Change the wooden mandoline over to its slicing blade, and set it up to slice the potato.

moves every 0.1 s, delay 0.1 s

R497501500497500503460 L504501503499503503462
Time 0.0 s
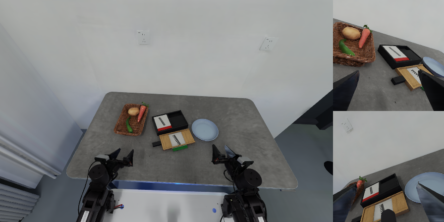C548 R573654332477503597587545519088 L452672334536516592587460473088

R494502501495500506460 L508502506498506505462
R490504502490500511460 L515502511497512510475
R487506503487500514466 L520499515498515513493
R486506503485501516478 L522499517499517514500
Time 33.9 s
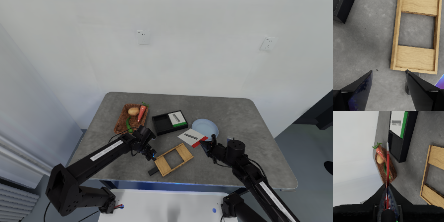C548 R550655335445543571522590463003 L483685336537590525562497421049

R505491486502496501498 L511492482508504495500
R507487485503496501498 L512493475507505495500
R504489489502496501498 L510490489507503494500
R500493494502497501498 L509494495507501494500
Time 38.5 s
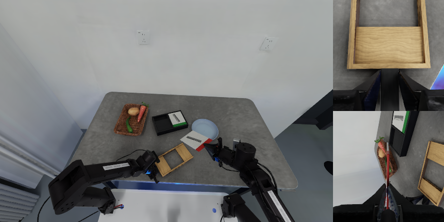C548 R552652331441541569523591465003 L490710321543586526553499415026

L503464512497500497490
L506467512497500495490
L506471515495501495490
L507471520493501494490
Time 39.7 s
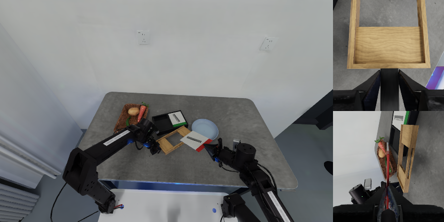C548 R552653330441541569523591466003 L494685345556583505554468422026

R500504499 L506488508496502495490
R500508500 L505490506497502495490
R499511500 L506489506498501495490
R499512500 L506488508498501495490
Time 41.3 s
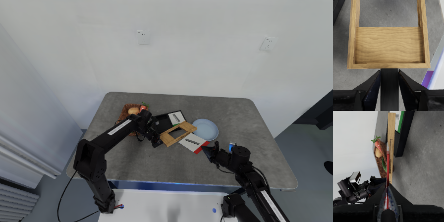C548 R551660331440541569524591467003 L496680350562579499551458425026

hold
hold
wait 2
R500502500
R500503500
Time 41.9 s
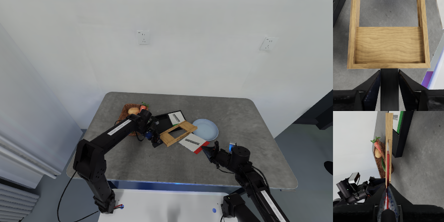C548 R551660331441541569524591466003 L496679350562578499551458425026

R500504502500499501498
R500503503
R498501503
R496500503
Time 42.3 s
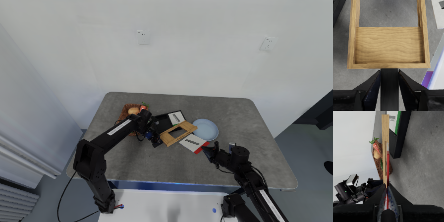C548 R552662332441542569523591465003 L496679350562578499551458425026

R496500504
R496501504
R497501505
R497501505
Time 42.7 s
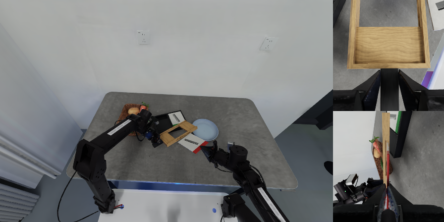C548 R551663333440541569523591465003 L496679350562578499551458425026

R498500505
R499500504
R501500504
R502501505
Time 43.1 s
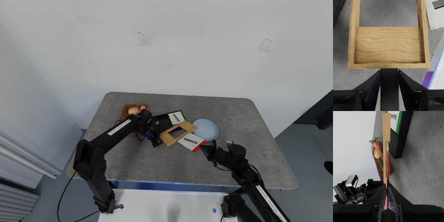C548 R550663335440541569523591466003 L496679350562578499551458425026

R500501505
R498501504501501500498
R497502504501503499498
R496502504501503499498
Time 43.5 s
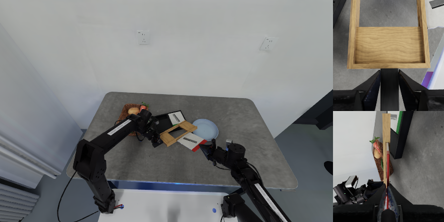C548 R549664336440541569523591466003 L496679350562578499551458425026

R495501504501504499498
R494501503501505499498
R496501503501504499498
R497501502501504499498
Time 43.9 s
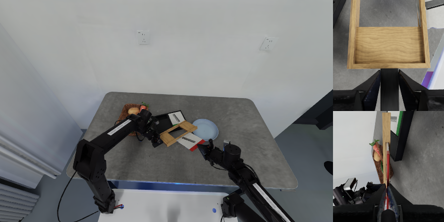C548 R547665337444541572523591466003 L496679350562578499551458425026

R495501501501504499498
R495501501501504499498
R496500501501504499498
R496500501501503499498
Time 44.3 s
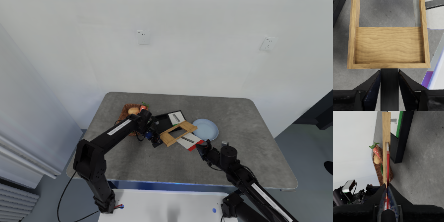C548 R545665337447541574523591465003 L496679350562578499551458425026

R498500501
hold
hold
hold
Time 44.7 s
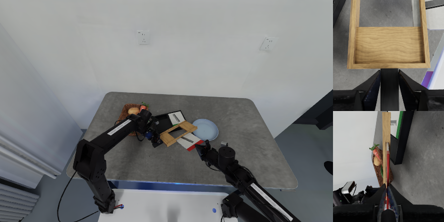C548 R545665337449541575523591466003 L496679350562578499551458425026

R498501504
R496502506
R492505511
R490507514
R489507516
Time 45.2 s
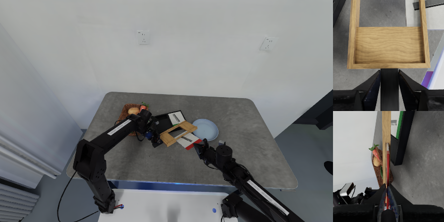C548 R542667340449542575523591465003 L496679350562578499551458425026

R489507516501501501498
R489507516 L501499500
R489506517 L501499499500501499490
R491505515 L503497498500503498490
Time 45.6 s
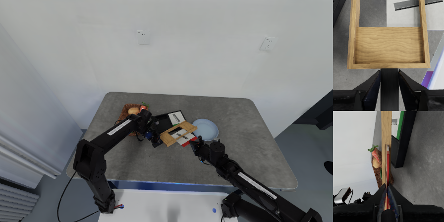C548 R538671346449541575522591465003 L496679350562578499551458425026

R492504513 L505496496500504497490
R495501507 L506495495500504496490
R498499503 L508494494499505495490
R499499501 L510493492499507494490
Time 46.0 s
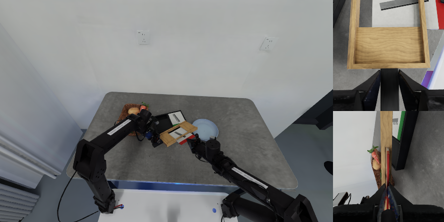C548 R536672349449541576522591465003 L496679350562578499550459424026

R499499502 L512492490499508493490
R496501505 L512491488499508492490
R494502507 L513490487498509492490
R492503510 L514490486498509491490
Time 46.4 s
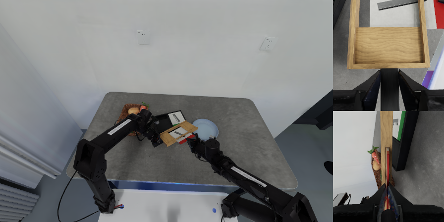C548 R535673351450541576522591465003 L496679350563578498549459423026

R491504511 L514490486498509491490
R492504510 L512492489499507493490
R495503507 L510493490498505494490
R497502504 L509494490497503495490
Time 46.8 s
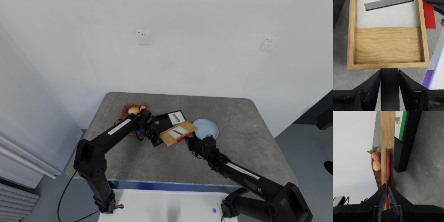C548 R533674354449541576522591465003 L496679351563578498548459422026

R499501502 L508496491497502496490
L507497492497502497490
L507497493497502497490
L505498495498500498490
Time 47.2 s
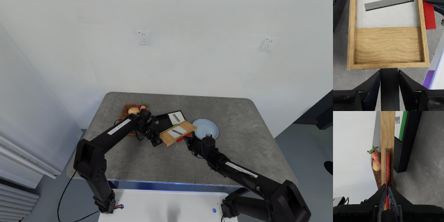C548 R533675355449541576522591465003 L496679351563578499549460423026

L503500496498499499490
L501501498498498500490
L501500498
L501500498
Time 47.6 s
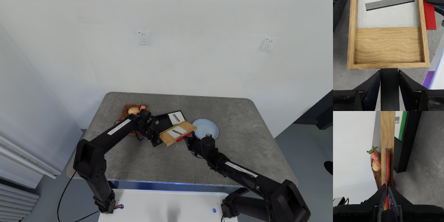C548 R533675355449541576522591465003 L496679351562578499550459424026

R500499500500500500522 L501500498
R500499500500500500522 L501500498
R500500500500500500516 L501500498
R500502499
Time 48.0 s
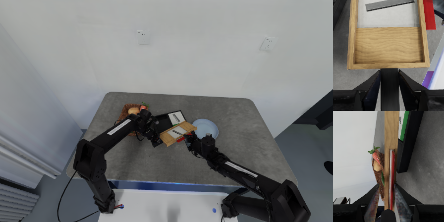C548 R533674355449540576521592466022 L496679351562578499550459424026

R500503499
R500503499
R501502499
R500501500
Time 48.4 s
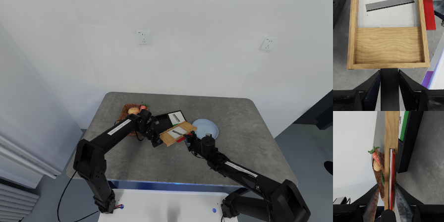C548 R532674355449540576521591466023 L496679351562578499551458425026

hold
hold
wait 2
R506496493
R511493486
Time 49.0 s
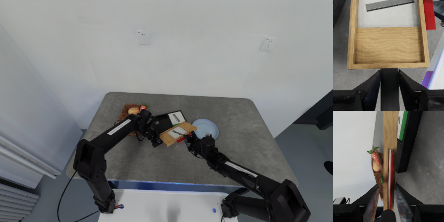C548 R533674355449541576522591465023 L496679350563578499551458425026

R519491479500503500540 L504501502501499501490
R524492476499506499540 L509501504
R523494480499506499540 L509502506
R526497482498510499532 L517503513504499503490
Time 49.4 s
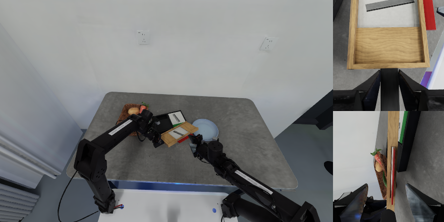C548 R540669346453539579520592466067 L499680350563578498550457425026

R531497482498513500520 L526503518507498505490
R529497486498513500508 L526503517508498504490
R527499487498513500500 L527503518507497504490
R527499487498513500500 L529504522507497505490
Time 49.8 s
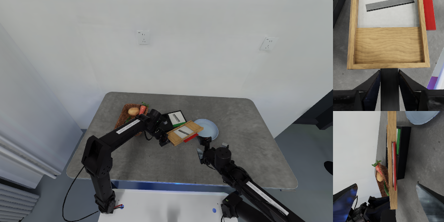C548 R549667341464540584515592463087 L507681353560580502552463423026

R530498487499515500500 L534505524509497505490
R521500491499511500500 L523504517507497503490
R522499490499511500500 L523504518507497504490
R525498488499512500500 L527505521508496504490
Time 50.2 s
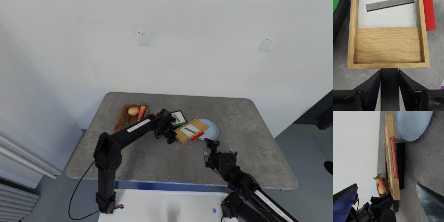C548 R558666336477540589509592461087 L518682358556582508554471421026

R530496486499515500500 L533508523509496505490
R521498491499511500500 L522506516506497504490
R522498491499511500500 L521507518507497504490
R526497488499512500500 L525510521508496504490
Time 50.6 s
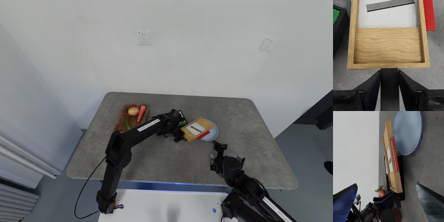C548 R567665332491541591503591459087 L530685363553584514556479420026

R531494486500515500500 L531514523509496505490
R522498490500511500500 L521510516506497504490
R516499493499508500500 L518509516506497504490
R512499494499506500500 L518511519507496504490
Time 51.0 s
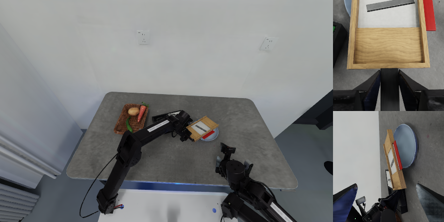C548 R575663328504541591498591459087 L540689367549585520557485419026

R512498494500505500500 L520513519507496504490
R511499495500505500500 L518513514506497503490
R509499496500504501500 L513509513505497503490
R506500497500503501500 L509506514505497502490
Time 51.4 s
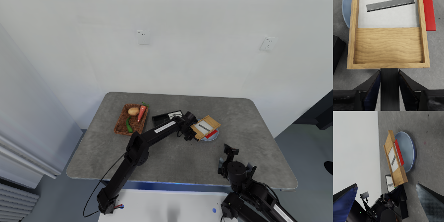C548 R578662326509541591496591459087 L548694371547585524558491419026

R503500498 L506506512505497502490
R502500499 L505506511504497503490
L506506510504497502490
L505506509504497502490
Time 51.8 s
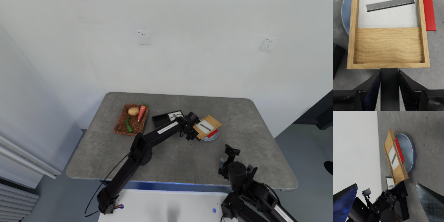C548 R578662326509541591495591459087 L550695372546585526559493420026

L504506510504497502490
L504505511504497502490
L501503509504497502490
L499502508503498502490
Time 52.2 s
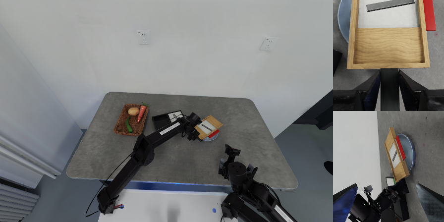C548 R578662326510541591495591459087 L552697373545585527559494420026

L499501507503498501490
L498501507503498501490
L498501508503498501490
L498500508504498501490
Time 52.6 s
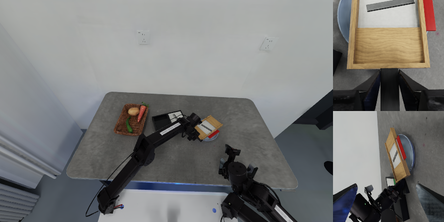C548 R578662326510541591495591459087 L552698373545585527559494420026

L499500506503498501490
L500500504
hold
hold
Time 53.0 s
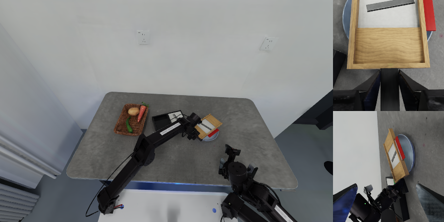C548 R579662326510541591495591459087 L552697375544585530561497420026

L499502500
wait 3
L499504499
L499507499501499499490
L499509499
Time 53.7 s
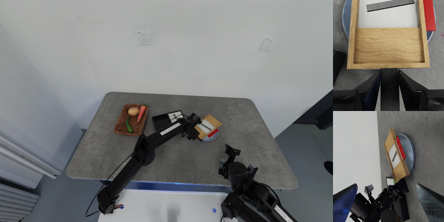C548 R579662326510541591495591459087 L551700374542586530561497421026

L501506500502499498490
L502504501502499498490
L502505501
L501504500
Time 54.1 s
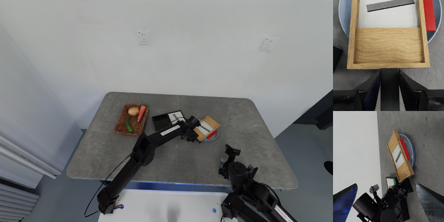C548 R579662326510541591495591459087 L552703375544584532561498421026

L500503499
L499502498
L499501498
L499501498499500500525
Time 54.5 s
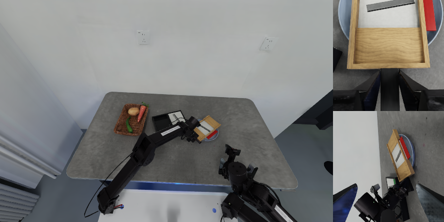C548 R579662326510541591495591459087 L552704375544584532562498421026

L499501498499500500525
L499500498499500500521
L498501498
L498502498
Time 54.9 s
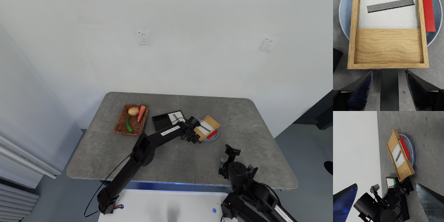C548 R579662326510541591495591459087 L552704375544583533562498421050

L499502498
hold
L498489498
L496477497
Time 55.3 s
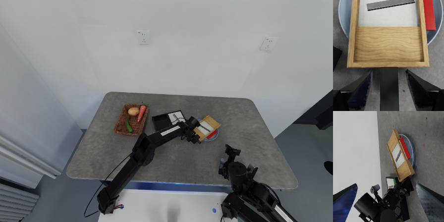C548 R579662326510541591495591459087 L551704374544584532562498421050

L490460499
L484451501502500500500
L475462506502501500530
L468476512502501501530
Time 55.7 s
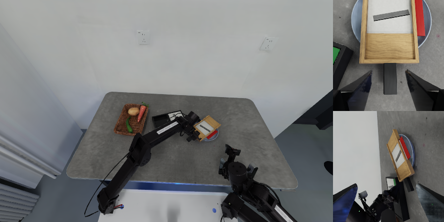C548 R579662326510541591495591459087 L548690374544583533562498422055

L469488513502501501519
L469493513502502501500
L470493514503503500500
L469492516504503500500
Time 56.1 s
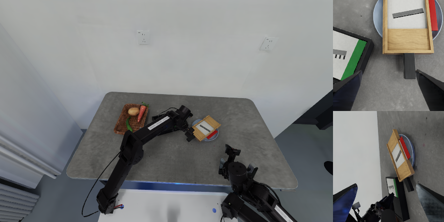C548 R579662326510541591495591459087 L535684379543583534562500421080

L477494513503502500500
L478495513503502500500
L474495513503503499500
L468494516504502499500
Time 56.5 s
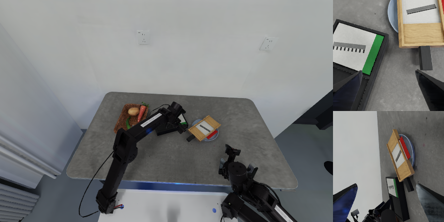C548 R579662326510541591495591459087 L524683384544582536560503420080

L476494514504501499500
L478494513503502500500
L476494512503503500500
L467494516503503500500
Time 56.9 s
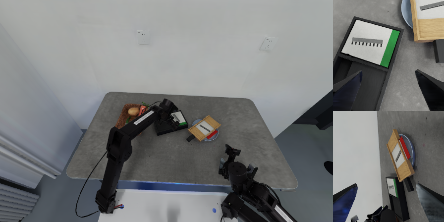C548 R579662326510541591495591459087 L514681390544581539560505420080

L475495513503502500500
L477496512503503500500
L475496512503503500500
L467495516503502499500
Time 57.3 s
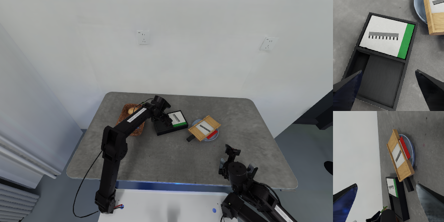C548 R579662326510541591495591459087 L503679395545580540559508420080

L475496512503501500500
L478497510503503500500
L476498511503504499500
L467498516503503499500
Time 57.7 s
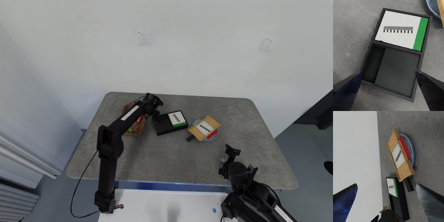C548 R579662326510541591495591459087 L492678400545579542558510419080

L474498513
L478499511503502500500
L476500511503503500500
L467501515503503500500
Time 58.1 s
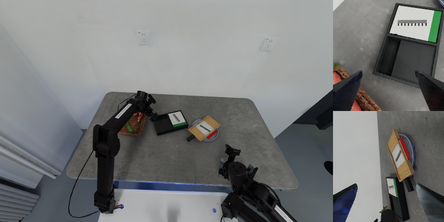C548 R579662326510541591495591459087 L483678405545577544558512419080

L475502512
L478502510502503500500
L476502511503503499500
L467504515503502499500
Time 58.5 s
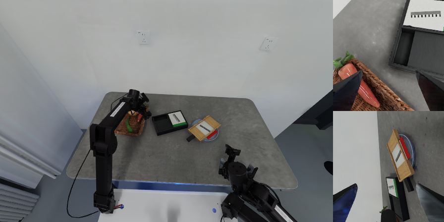C548 R579662326510541591495591459087 L472678409546576546557515419080

L475503512
L478502511503503500500
L477502512503504499500
L467504515503503499500
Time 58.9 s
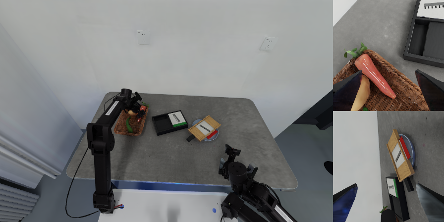C548 R579662326510541591495591459087 L461679414546575548556517419080

L474505510
L478504509502503500500
L481502509502503500500
L477504510502503499500
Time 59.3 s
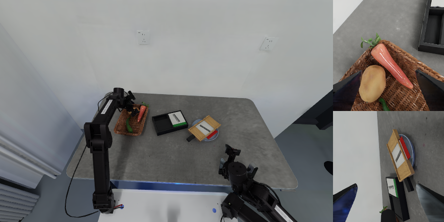C548 R579662326510541591495591459087 L450681420546573550555520419080

L478504508
L485504506
L491503504501502499500
L493502503
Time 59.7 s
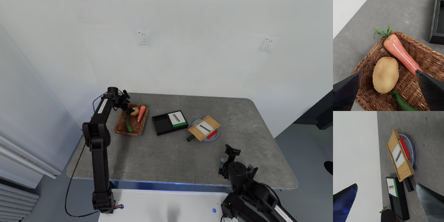C548 R579662326510541591495591459087 L442682423546573551555521419080

L493502504
L493502503
L494503502
L495502502500502499500
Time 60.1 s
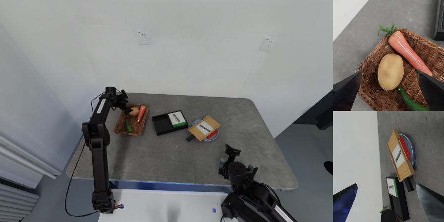C548 R579662326510541591495591459087 L439682424547572551555522419080

L495502502
L497502501
L500502500
L502502499
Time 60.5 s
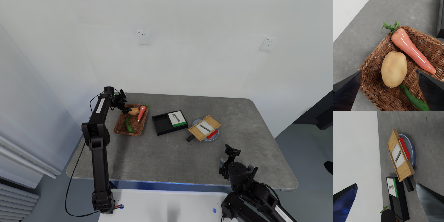C548 R579662326510541591495591459087 L437682425547572551554522419080

L502501500
L502501500
L502501500
L502502499
hold
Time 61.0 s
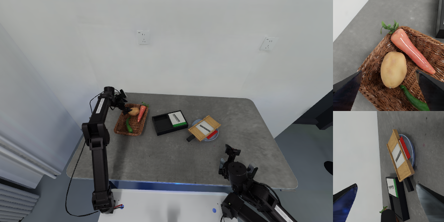C548 R579662326510541591495591459087 L437683425548572551554522419080

hold
hold
L503509503500499501500
L505518507498498502500
L507528511497497504500
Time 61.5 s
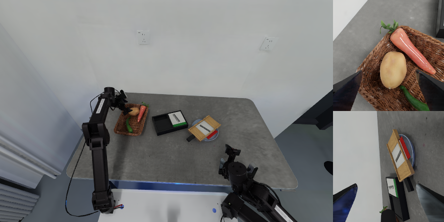C548 R579662326510541591495591459087 L438685426547572551554522419080

L509534512496496504500
L506525510497496503500
L504520509499497502500
L502519509500497502500
